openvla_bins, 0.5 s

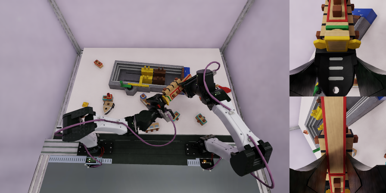R 202 -56 853, -21 -33 92, 50 78 39, 31. L 84 19 847, 64 -65 41, 50 76 41, 63. Camera 935, -2 -48 -88

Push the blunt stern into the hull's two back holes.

127 128 128 130 131 128 0 128 128 128 128 130 128 65
